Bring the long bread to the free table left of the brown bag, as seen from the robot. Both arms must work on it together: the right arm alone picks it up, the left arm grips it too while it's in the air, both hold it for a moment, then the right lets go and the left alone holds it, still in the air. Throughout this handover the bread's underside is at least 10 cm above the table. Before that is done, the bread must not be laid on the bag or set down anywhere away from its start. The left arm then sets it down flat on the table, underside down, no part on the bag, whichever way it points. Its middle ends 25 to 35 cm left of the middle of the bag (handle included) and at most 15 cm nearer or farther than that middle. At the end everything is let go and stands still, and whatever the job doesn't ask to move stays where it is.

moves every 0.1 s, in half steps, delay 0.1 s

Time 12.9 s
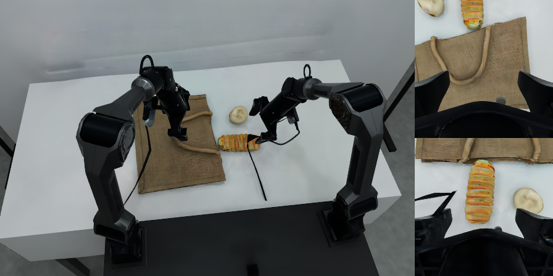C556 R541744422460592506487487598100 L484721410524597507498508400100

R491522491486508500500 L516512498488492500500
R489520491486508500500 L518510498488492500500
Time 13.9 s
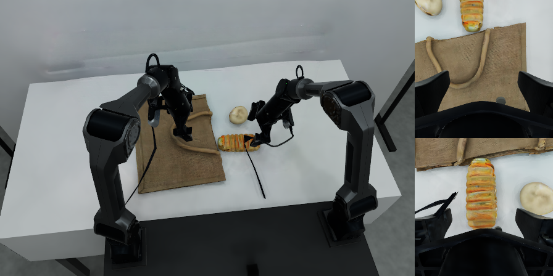C556 R539749423461592500497498600100 L487723410524597503502503400100

R497506490
R497506490
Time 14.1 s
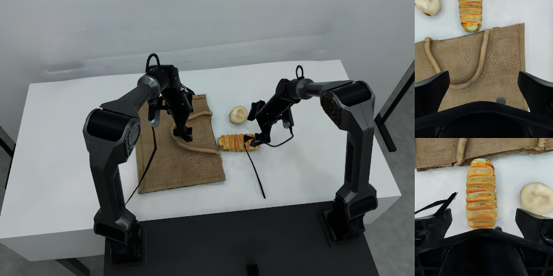C556 R539750423461592500497499600100 L487723410524597502502502400100

R497504490
R497502492
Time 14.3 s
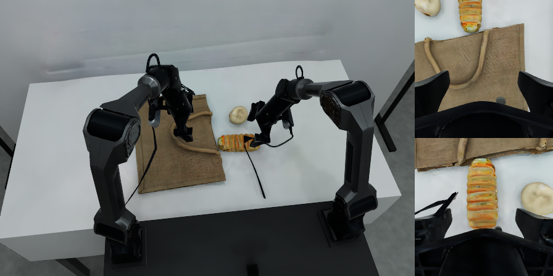C556 R538750422461592499497500600100 L487723410524597502502502400100

R498502496
hold
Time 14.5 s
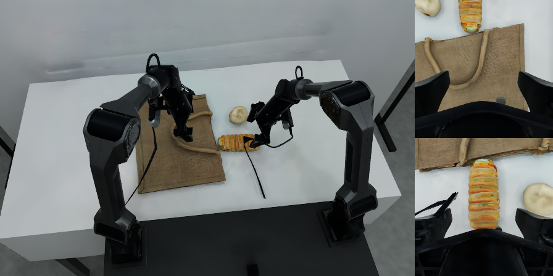C556 R538750422461592498497500600100 L487723410524597502502502400100

hold
hold
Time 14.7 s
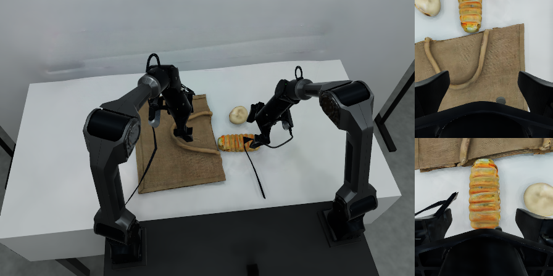C556 R538750421461592498497501600100 L487723410524597502502502400100

hold
R502516498
R503532496
R503554496
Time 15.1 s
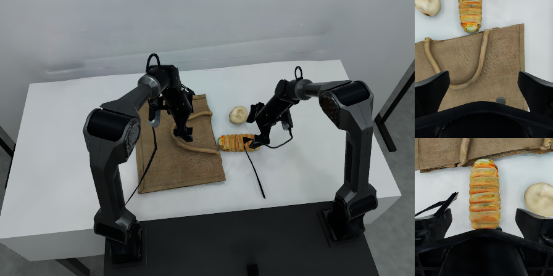C556 R538751421461592497497502600100 L487723410524597502502502400100

R505568493
R505564495
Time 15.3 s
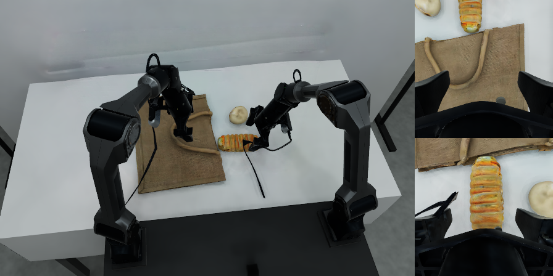C556 R538755420460592497498502600100 L487723410524597502502502400100

R506556497
R506540499
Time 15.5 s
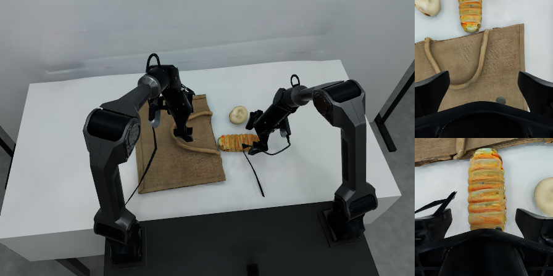C556 R538761420460592497498502600100 L487723410524597502502502400100

R506530499
R506518497502500498460
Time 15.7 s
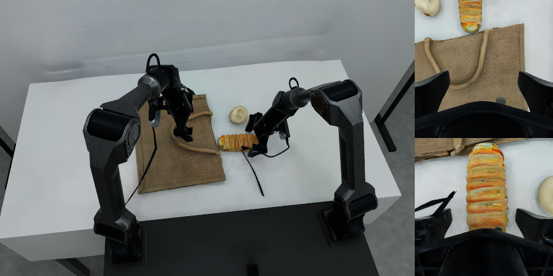C556 R538763420460592497498502600100 L487723410524597502502502400100

R506510497502500498460
R506508497502500498460
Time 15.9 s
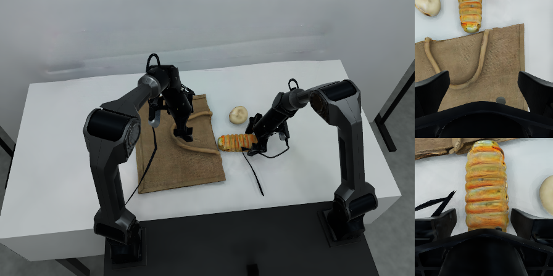C556 R538764420460592498498502600075 L487723410524597502502502400100

R506506497502500498465
R508506497502500498474
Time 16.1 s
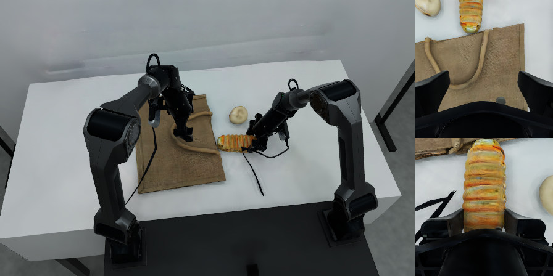C556 R538765421460592498498502600058 L487723410524597502502502400100

R508506497500498498474
R506506497500498498474
